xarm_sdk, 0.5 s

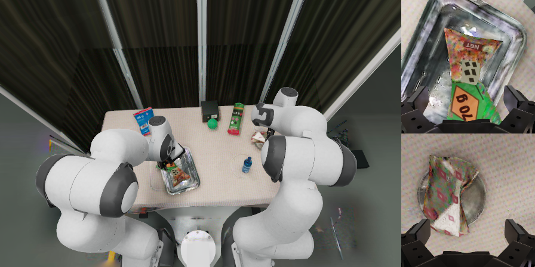R 534 -369 144, 0 -1 -100, -95 32 0, 85. L 367 136 108, -11 -10 -99, -72 70 1, 85. Camera -102 -14 1135, 54 1 -84, 2 -100 0
right.set_servo_cartesian([533.7, -369.0, 143.9, -179.9, -0.4, -108.5])
right.set_gripper_position(850)
left.set_servo_cartesian([367.4, 135.8, 108.2, 179.6, -8.2, -134.3])
left.set_gripper_position(850)

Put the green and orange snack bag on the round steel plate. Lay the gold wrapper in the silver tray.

right.set_servo_cartesian([563.8, -386.1, 118.4, -180.0, -0.2, -112.2])
left.set_servo_cartesian([368.0, 134.5, 105.3, 179.6, -9.8, -134.8])
